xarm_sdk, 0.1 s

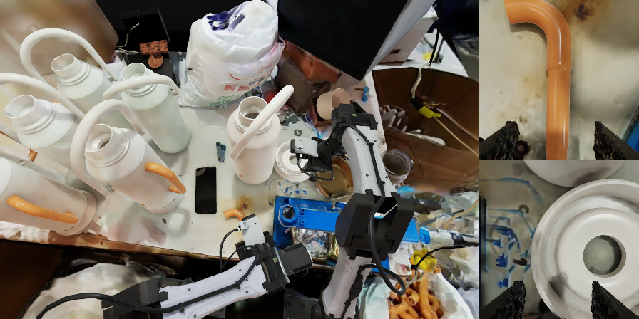R 435 -129 92, -1 42 -91, 100 -1 -2, 46. L 175 26 67, 43 25 -87, 47 -88 -2, 53. Camera 102 11 781, 43 10 -90, 12 -99 -6
right.set_servo_cartesian([435.4, -129.4, 91.8, -178.9, -24.8, 89.2])
right.set_gripper_position(417)
left.set_servo_cartesian([175.4, 25.7, 67.2, -178.8, -29.9, 27.2])
left.set_gripper_position(480)

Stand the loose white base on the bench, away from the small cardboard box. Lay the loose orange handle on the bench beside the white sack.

right.set_servo_cartesian([423.2, -120.6, 92.6, -174.8, -26.7, 88.6])
right.set_gripper_position(409)
left.set_servo_cartesian([176.3, 26.6, 72.0, -178.7, -30.7, 27.9])
left.set_gripper_position(474)
